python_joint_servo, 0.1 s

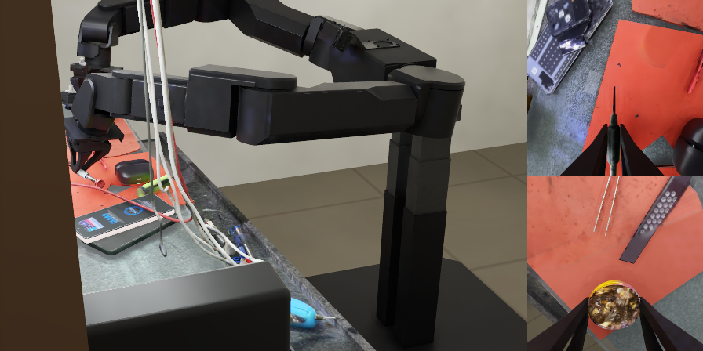R joints -110 44 114 -66 -98 40 70, 660 -293 53, 16 13 -98, 86 -50 7, 51. L joints 100 -17 -98 57 88 -27 -63, 735 50 58, 32 -26 -91, -90 -39 -20, 12. Torso joints 220. Base. Camera 845 1442 649, -29 -86 -41, -95 32 0
right.servo_j([-1.911, 0.761, 1.998, -1.159, -1.717, 0.700, 1.226])
right.gripper.move(0.051)
left.servo_j([1.737, -0.304, -1.713, 0.986, 1.535, -0.476, -1.105])
left.gripper.move(0.012)
torso.move(0.220)
base.move(0.000, 0.000, 0.000)

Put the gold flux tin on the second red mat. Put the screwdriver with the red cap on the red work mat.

right.servo_j([-1.882, 0.769, 2.001, -1.159, -1.704, 0.706, 1.208])
right.gripper.move(0.009)
left.servo_j([1.707, -0.301, -1.713, 0.976, 1.521, -0.478, -1.088])
left.gripper.move(0.000)
